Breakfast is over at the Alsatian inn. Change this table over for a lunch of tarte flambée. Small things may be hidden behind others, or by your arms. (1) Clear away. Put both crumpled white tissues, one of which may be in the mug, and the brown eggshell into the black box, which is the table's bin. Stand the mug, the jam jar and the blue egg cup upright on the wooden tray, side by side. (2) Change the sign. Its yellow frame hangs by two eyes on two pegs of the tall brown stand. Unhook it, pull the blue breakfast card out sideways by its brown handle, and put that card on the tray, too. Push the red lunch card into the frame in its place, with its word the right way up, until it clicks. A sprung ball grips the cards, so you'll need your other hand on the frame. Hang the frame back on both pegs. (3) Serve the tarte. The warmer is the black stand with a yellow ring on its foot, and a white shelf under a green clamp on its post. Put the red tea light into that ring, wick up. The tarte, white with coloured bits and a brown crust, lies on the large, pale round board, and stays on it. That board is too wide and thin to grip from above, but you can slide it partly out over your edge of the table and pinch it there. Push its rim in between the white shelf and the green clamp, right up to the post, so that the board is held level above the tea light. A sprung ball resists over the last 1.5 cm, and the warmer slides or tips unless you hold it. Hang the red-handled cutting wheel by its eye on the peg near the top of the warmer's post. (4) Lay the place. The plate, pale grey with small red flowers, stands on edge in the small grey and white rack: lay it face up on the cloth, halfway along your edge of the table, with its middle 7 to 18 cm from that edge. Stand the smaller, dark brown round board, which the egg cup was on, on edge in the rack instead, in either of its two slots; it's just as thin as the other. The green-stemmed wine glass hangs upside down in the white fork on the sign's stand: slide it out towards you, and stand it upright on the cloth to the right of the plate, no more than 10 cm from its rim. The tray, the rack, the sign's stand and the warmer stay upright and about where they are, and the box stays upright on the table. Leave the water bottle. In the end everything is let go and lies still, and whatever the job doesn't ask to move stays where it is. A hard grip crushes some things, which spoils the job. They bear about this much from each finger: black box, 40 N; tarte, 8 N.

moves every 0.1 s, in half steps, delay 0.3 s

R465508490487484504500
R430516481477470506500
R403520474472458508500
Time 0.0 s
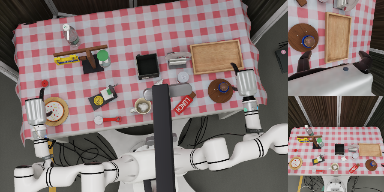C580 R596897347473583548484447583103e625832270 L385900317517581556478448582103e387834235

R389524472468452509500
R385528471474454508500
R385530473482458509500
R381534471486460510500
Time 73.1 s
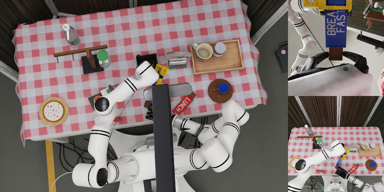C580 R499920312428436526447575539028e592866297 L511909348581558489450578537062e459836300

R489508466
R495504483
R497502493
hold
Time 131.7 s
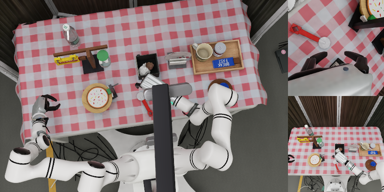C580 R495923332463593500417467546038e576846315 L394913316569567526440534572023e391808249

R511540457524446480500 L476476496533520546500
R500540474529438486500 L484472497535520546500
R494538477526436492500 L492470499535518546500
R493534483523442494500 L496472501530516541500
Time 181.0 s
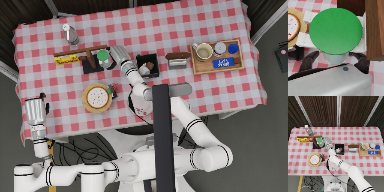C580 R448925370436574481471500596075e533856304 L385900316517581556478448583026e387833236

R500500500498500502460
R500500500498500502460
R502500502500500500460
R502500502500502500460
R502500502500500500460
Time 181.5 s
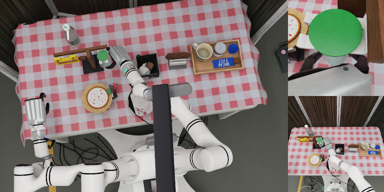C580 R448926370436574479470500595057e533856304 L385900316517581556478448583026e387833236

hold
hold
hold
hold
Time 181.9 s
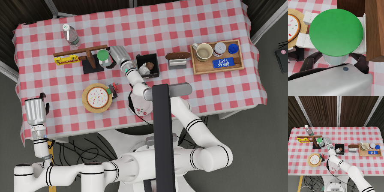C580 R448926370435574480470500595057e533856304 L385900316517581556478448583026e387833236

R502496500
R500492500
R500492498
R503492494
R505496483
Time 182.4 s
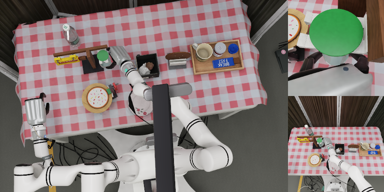C580 R448925370436574479470501595057e534855304 L385900316517581556478448583026e387833236

R506496473
R506498462
R507498459
R508498461e506484511
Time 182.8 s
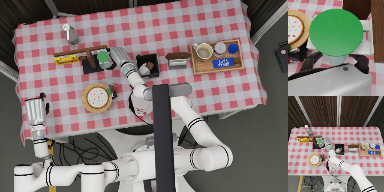C580 R449924366435573479470501596057e536854307 L385900316517581556478448583026e387833236

R507498467e503484509
R519498483
R530498493
R562492506
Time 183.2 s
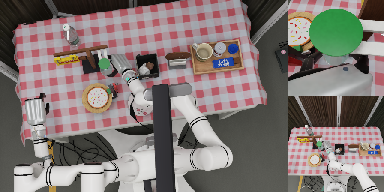C580 R450925358435574480471501596057e540852309 L385900316517581556478448583026e387833236

R584486510
R603472505505500495490
R610458494508498489490
R614458486516494478490
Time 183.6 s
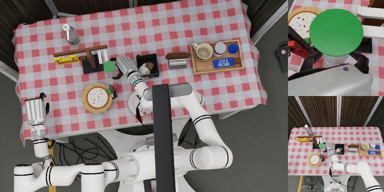C580 R459924357435573479470501595057e547850312 L385900316517581556478448583026e387833236

R618466487524490467490
R616472482527486460490
R618476483530486454490
R618482483532486454490
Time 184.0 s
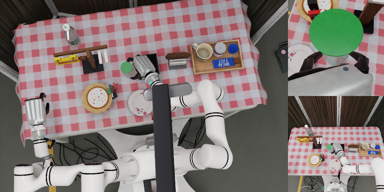C580 R484917355449585485465495594057e564839318 L385900316517581556478448583026e387833236

R616488482531484456490
R617500480529486456490
R619508479527488458490
R615518476527488458490
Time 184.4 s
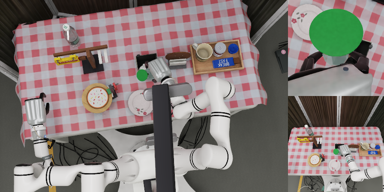C580 R506913351477597500454489588057e570831319 L385900316517581556478448583026e387833236

R615526478527488458490
R610536473527486456490
R609540475530484454490
R599544478530484454490
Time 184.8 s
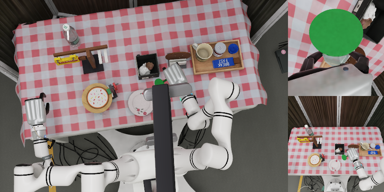C580 R533916347511597523440488579057e574835317 L385900316517581556478448583026e387833236

R592544481530484452490
R576548482529486458490e531584458
R567552485526486462490e539578450
R540558488514492478490
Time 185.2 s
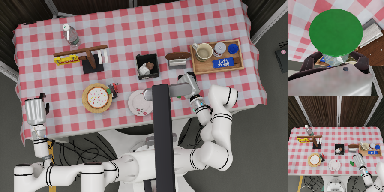C580 R555924344539579547428495569057e577850313 L385900316517581556478448583026e387833236

R513560494505498493490
R500534498
R500512498
hold
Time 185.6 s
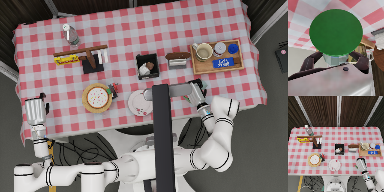C580 R564934342549565558424500565057e581861306 L385900316517581556478448583026e387833236

hold
hold
hold
R496506497
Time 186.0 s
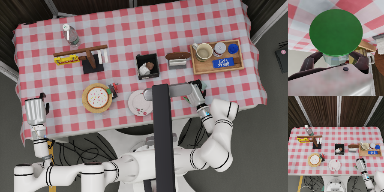C580 R564937342549564558424500565057e581865304 L385900316517581556478448583026e387833236

R494512497500498498490
R494514497
R498510500
R500510500e515502492
R500512500e518504491
R504512501
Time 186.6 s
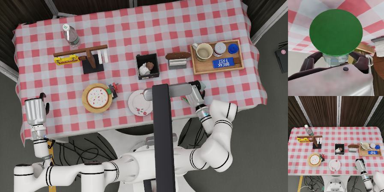C580 R563939341549564559423500564057e581866303 L385900316517581556478448583026e387833236

R504510503
R500514500
R500512500
R500508500
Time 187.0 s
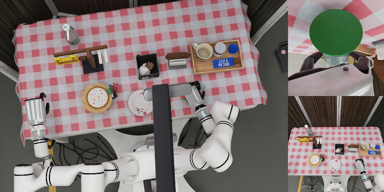C580 R563941341549564559423500564057e583867301 L385900316517581556478448583026e387833236

R500508500
R500510500
R500508500
R500506500e511500494
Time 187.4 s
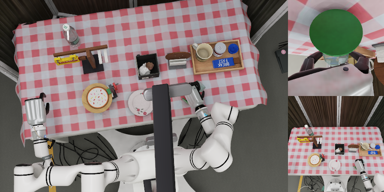C580 R563943341549564559423500564057e583869300 L385900316517581556478448583026e387833236

R500506498e513500494
R504504501
R500500500
hold
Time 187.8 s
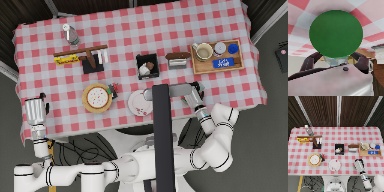C580 R563944341549564559423499564057e583869299 L385900316517581556478448583026e387833236

hold
hold
hold
R502500502500500500529
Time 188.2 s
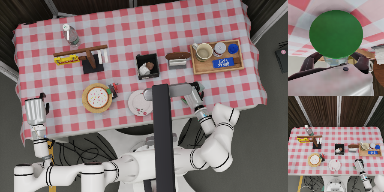C580 R563944341549564559423500564057e584869299 L385900316517581556478448583026e387833236

R502500502502500500529
R500500500500500500519
R500500500500500502507
hold
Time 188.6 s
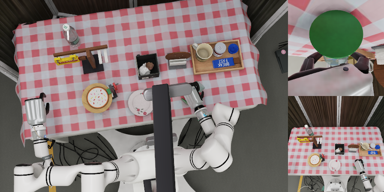C580 R563944341549564559423500564065e584869299 L385900316517581556478448583026e387833236

hold
hold
R500494498491502509500
R500488498481502517500
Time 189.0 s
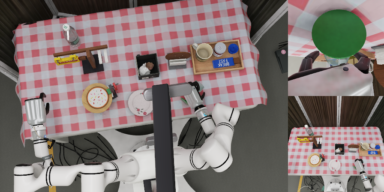C580 R563945341549564559423499564075e584869299 L385900316517581556478448583026e387833236

R501484506472502524500
R503486507465500529500
R507486509463498530500
R511490510463498528500
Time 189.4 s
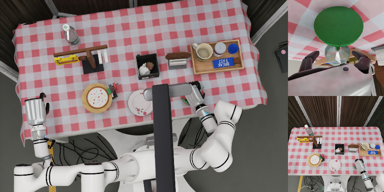C580 R562944340543575551424499565075e586864302 L385900316517581556478448583026e387833236

R511494510463498526500
R509498508463498528500
R511500510470498525500
R512502512474498520500
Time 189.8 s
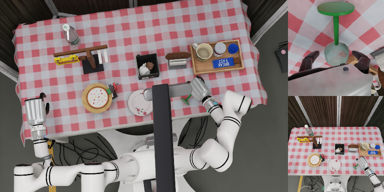C580 R562942341518596522425499566075e591848309 L385900316517581556478448583026e387833236

R509504509477498517500
R509504508482496513500
R505502505493498505500
R505500505
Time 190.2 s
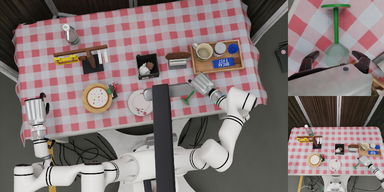C580 R563943342499600500425499566075e593842310 L385900316517581556478448583026e387833236

hold
hold
hold
hold
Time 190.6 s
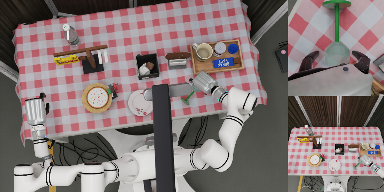C580 R564943342497600497424500565075e593841310 L385900316517581556478448583026e387833236

R495500503498498502460
R491498507498496502460
R495498505500496500460
R498500502500498500460
R500500500500500500460
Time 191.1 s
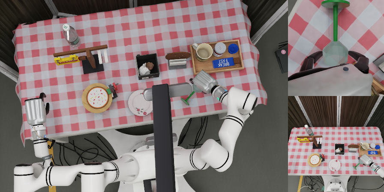C580 R563943343496600496424500565057e593841310 L385900316517581556478448583026e387833236

R498500500500500500460
hold
hold
hold
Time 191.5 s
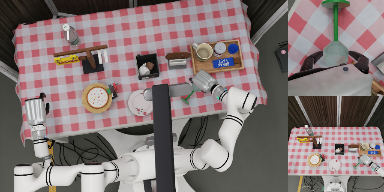C580 R563943343496600496423500564057e592839311 L385900316517581556478448583026e387833236

R496472497502496498490
R493442495505494497490
R468440483519480493490
R445452467530464489490
R432466457532460489490
R439472466538462490490
R444478469540466492490
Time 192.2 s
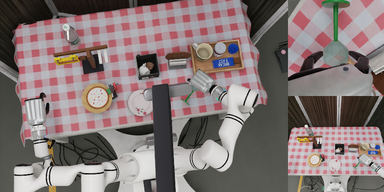C580 R559933341502600507416498554057e591834312 L385900316517581556478448583026e387833236

R450478474542468493490
R453480476546472493490
R454482474547474496490
R450484470547480498490e509554481
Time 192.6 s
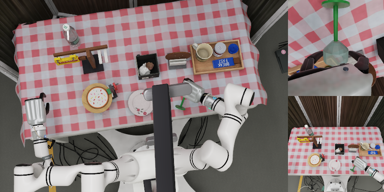C580 R547927335505592538404494527057e589836313 L385900316517581556478448583026e387833236

R448482469551484498490e508562477
R450482470551488498490
R450484472551490498490
R453482476553494498490
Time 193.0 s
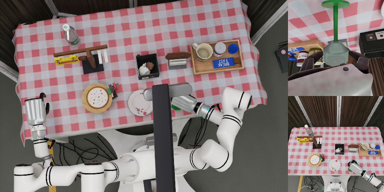C580 R536922330500566575400495505057e588848310 L385900316517581556478448583027e387833236

R457480479553496498490
R464486484549498500490
R467490489545500499490
R479514493528500501490
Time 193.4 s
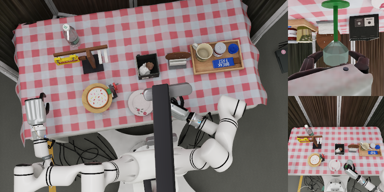C580 R527918326497530595400499497057e586861304 L385900316517581556478448583027e387833236

R487538494512500502490
R496526497506502499490
R498508498e506508487
Re509502493
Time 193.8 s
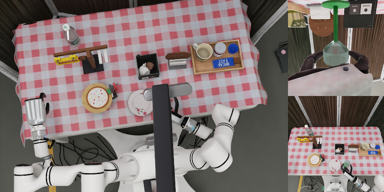C580 R523920325496508600400500496057e584870297 L385900316517581556478448583027e387833236

hold
hold
hold
hold
